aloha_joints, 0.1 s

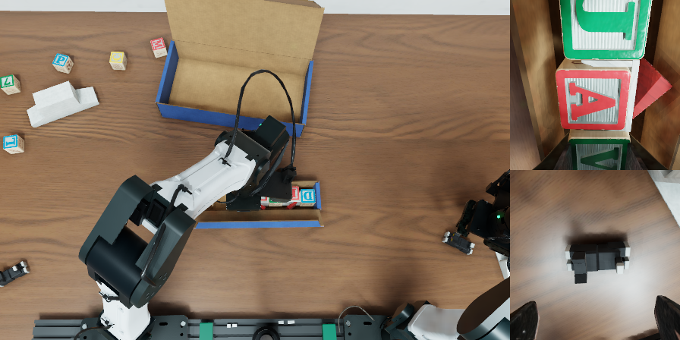R joints -42 89 54 -57 -1 -16, 182 -412 85, 0 1 -100, -45 -89 0, 73. L joints -38 112 71 -49 -1 52, 276 45 32, 0 1 -100, -100 -1 0, 30. Camera 40 41 903, 32 -2 -95, 0 -100 2
[-0.672, 1.946, 1.244, -0.862, -0.020, 0.915, 0.32, -0.725, 1.547, 0.943, -0.988, -0.021, -0.276, 0.78]

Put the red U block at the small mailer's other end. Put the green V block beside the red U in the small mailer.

[-0.657, 1.921, 1.241, -0.873, -0.017, 0.922, 0.20, -0.725, 1.547, 0.943, -0.988, -0.021, -0.276, 0.79]
